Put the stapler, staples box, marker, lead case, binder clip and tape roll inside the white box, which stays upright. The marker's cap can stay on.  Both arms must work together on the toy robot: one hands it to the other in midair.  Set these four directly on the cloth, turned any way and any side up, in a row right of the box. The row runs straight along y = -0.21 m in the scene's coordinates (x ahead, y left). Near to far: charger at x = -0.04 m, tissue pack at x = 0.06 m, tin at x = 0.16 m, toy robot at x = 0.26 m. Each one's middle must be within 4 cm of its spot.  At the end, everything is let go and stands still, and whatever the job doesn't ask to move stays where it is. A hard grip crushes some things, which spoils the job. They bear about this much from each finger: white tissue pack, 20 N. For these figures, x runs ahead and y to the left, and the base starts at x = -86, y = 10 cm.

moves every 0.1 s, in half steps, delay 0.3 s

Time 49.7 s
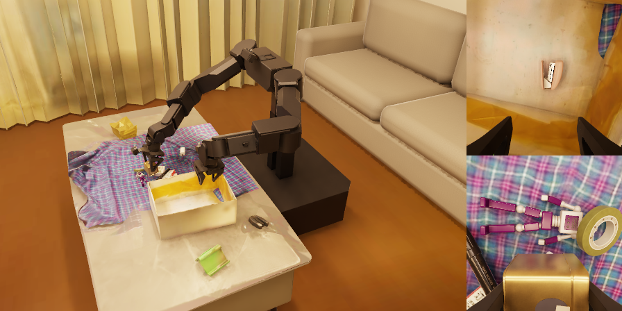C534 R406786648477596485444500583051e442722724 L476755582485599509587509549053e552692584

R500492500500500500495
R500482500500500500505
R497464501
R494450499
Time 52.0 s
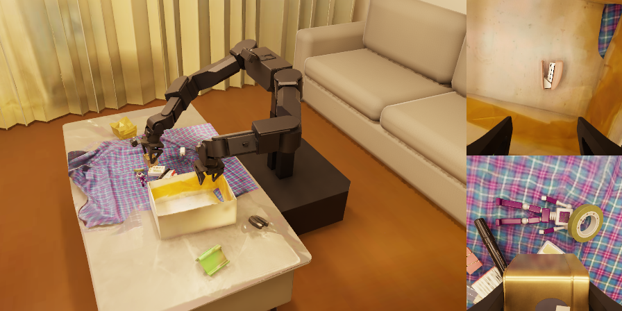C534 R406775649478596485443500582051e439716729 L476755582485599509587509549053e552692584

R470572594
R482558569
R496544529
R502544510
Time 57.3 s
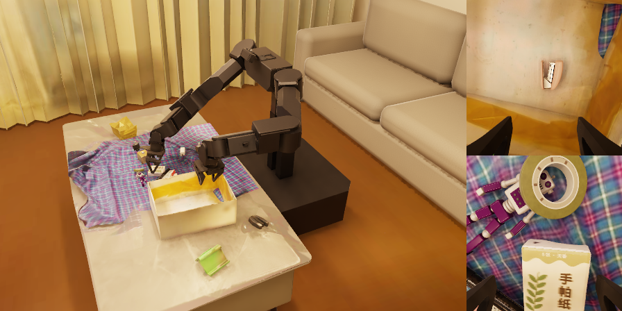C534 R410791652485597483502518598081e446732724 L476755582485599509587509549053e552692584

R504512500501500498495
R506510501501500498495
R504508502500500500495
R504508502501500498495
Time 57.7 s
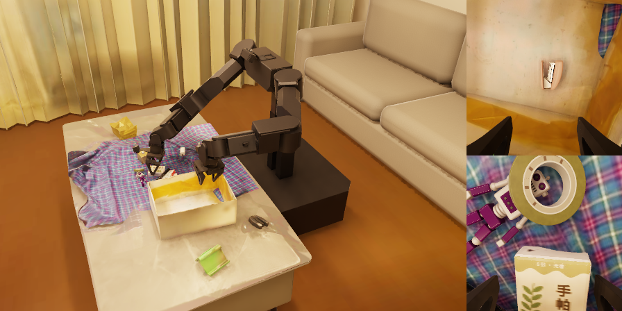C534 R410793652485598484504517598076e447733723 L476755582485599509587509549053e552692584

R505508503499500497495
R504508502501500498495
R504506502501500498495
R502504501500500500495
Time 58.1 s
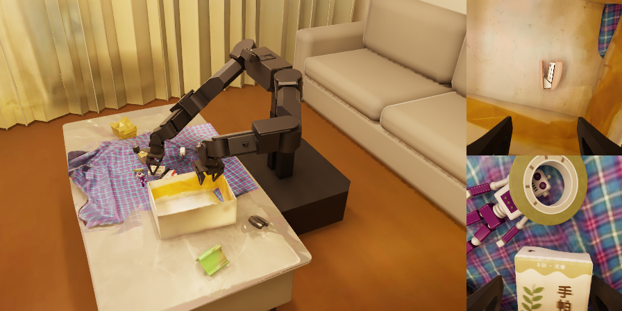C534 R410794652485597484504517598068e448733723 L476755582485599509587509549053e552692584

R502504501500500500495
R502504501500500500495
R499504502500500500495
R499502502500500500495
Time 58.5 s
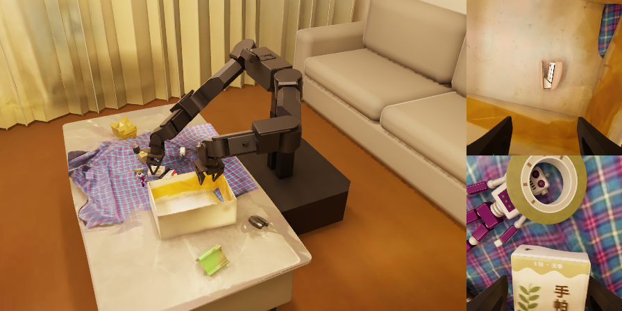C534 R410794652485598484504517598061e448733723 L476755582485599509587509549053e552692584

R499502502500500500495
R499502502500500500495
R499502502500500500495
hold
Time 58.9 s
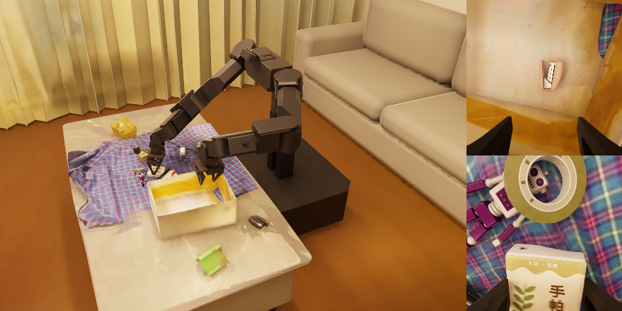C534 R410794652486598484504517598054e448734723 L476755582485599509587509549053e552692584

hold
R499492502500500500508
R500482500
R496464498
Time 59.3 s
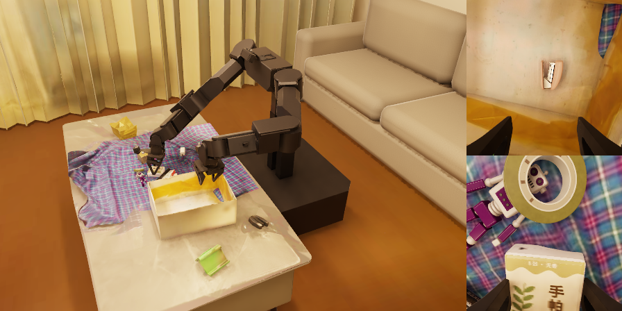C534 R410795652486598484504517598053e448734723 L476755582485599509587509549053e552692584

R490454502
R481452502
R480464506499500506500e481470509
R485484509e485480509
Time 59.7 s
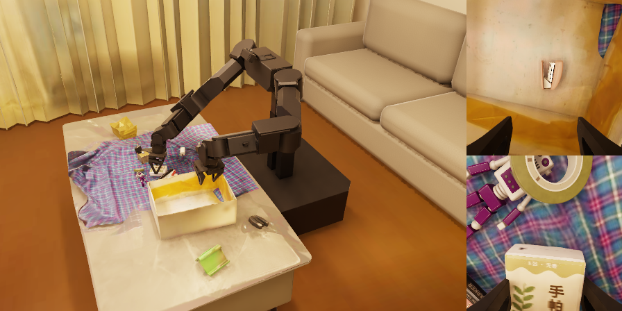C534 R413792652488598484504517598053e447733723 L476755582485599509587509549053e552692584

R480490510502500505500
R481492509
R481492509
R481492509
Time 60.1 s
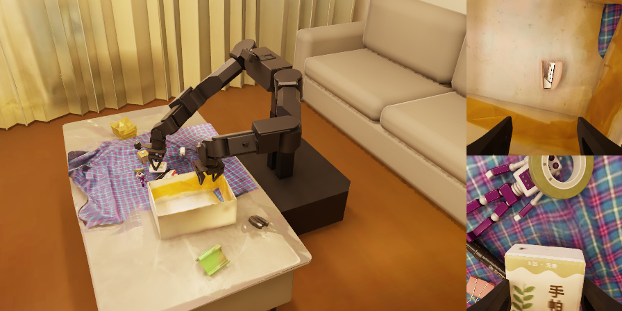C534 R413787651489598482503518598053e445729724 L476755582485599509587509549053e552692584

R482492510
R485494509
R490500507
hold
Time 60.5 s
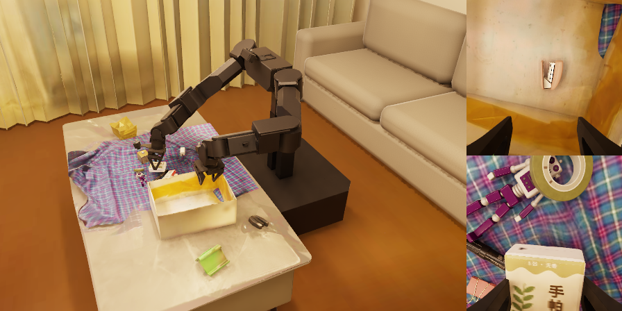C534 R412787651488598482503518598053e445729724 L476755582485599509587509549053e552692584

hold
hold
hold
hold
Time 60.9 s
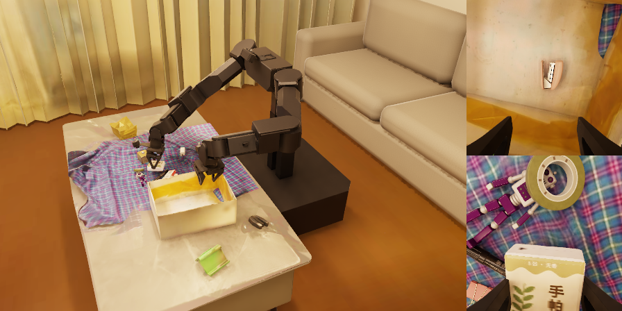C534 R411786652487598483503518598053e444728725 L476755582485599509587509549053e552692584

hold
R501488503
R501474507502498501500
R500460542504490502500
R504454577505486503500
R502472611506482505500
R510490617505480504500
R519518588504482502500
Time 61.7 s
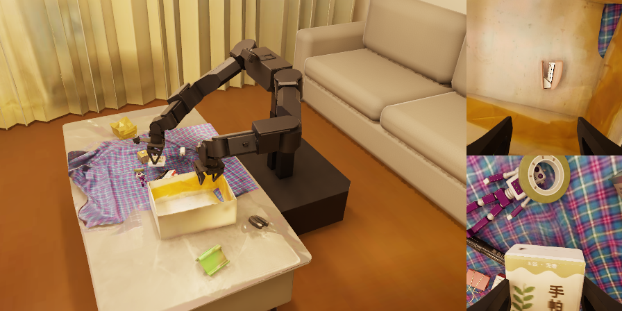C534 R412781658488598486501515599053e441725730 L476755582485599509587509549053e552692584

R523536561503484499500
R528566526504486495500
R523578506504490495500
R513566500
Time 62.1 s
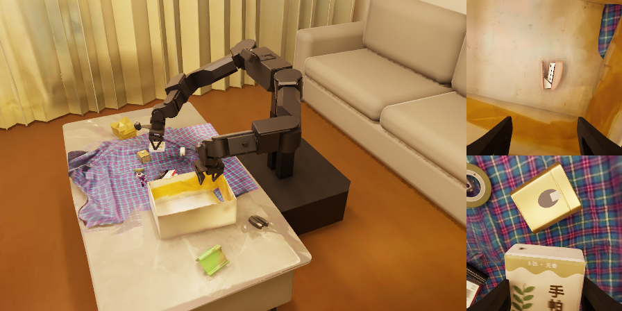C534 R409778680485598489492510599053e434724752 L476755582485599509587509549053e552692584

R509554500
R513534491
R516526485
R515516481
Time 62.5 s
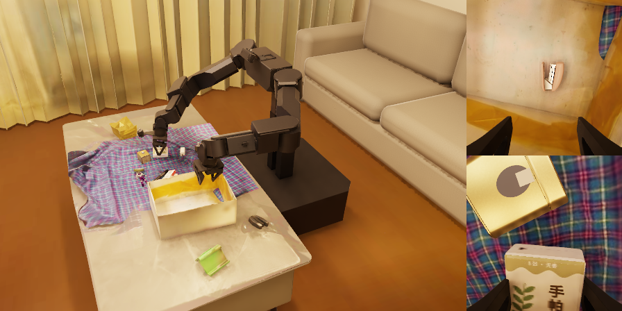C534 R411790684487599491487508599053e435730755 L475755582485599509587509548053e551692585

R515510482
R515506482496498498524
R514506484496498498524
R518508484497498497514
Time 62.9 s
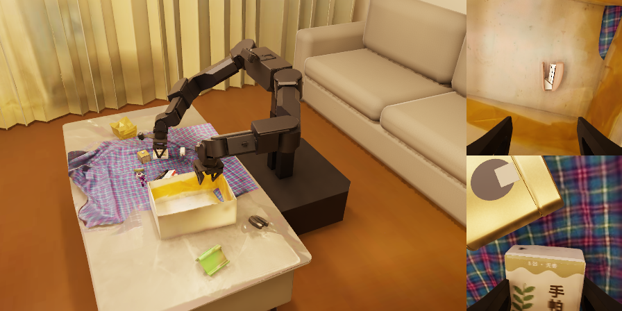C534 R411793685487599492487507599053e436732755 L475755582485599509587509548053e551692585

R515506487
R509504491
R502502496
hold
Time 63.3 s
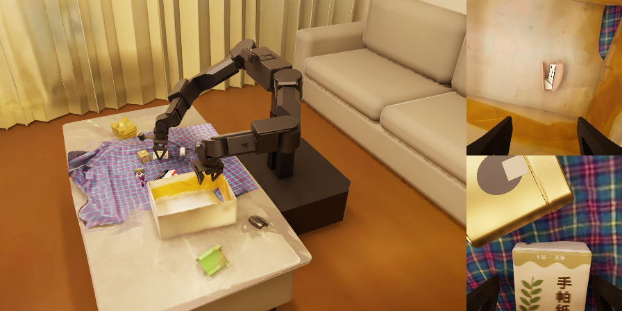C534 R412794684487599491487508599075e436733755 L475755582485599509587509548053e551692585

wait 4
R501484503 L498488504498496499500
R499468506 L494474508499492497500
R493422516498498504500 L472478542497486497506
R485380524497496507500 L451492570498478495506
